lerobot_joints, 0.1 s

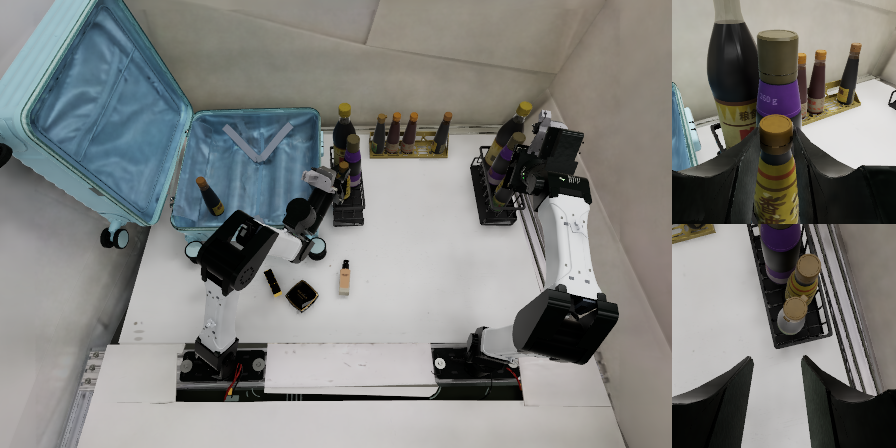R joints -15 81 78 -37 0 0, 380 -406 243, 75 -19 -63, -26 -97 -1, 41. L joints -35 119 54 82 -5 2, 461 12 182, 83 -47 28, -49 -87 -2, 26. Camera -151 26 953, 50 0 -87, -1 -100 -1
{"right_j1.pos": -15.1, "right_j2.pos": 80.7, "right_j3.pos": 78.4, "right_j4.pos": -36.7, "right_j5.pos": -0.3, "right_j6.pos": 0.4, "right_grip.pos": 43, "left_j1.pos": -34.8, "left_j2.pos": 118.7, "left_j3.pos": 53.6, "left_j4.pos": 81.9, "left_j5.pos": -4.6, "left_j6.pos": 2.2, "left_grip.pos": 28}

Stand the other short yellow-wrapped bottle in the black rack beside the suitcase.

{"right_j1.pos": -3.0, "right_j2.pos": 71.4, "right_j3.pos": 67.5, "right_j4.pos": -31.5, "right_j5.pos": -0.5, "right_j6.pos": 3.4, "right_grip.pos": 43, "left_j1.pos": -34.6, "left_j2.pos": 118.7, "left_j3.pos": 54.3, "left_j4.pos": 80.9, "left_j5.pos": -3.9, "left_j6.pos": 1.8, "left_grip.pos": 44}
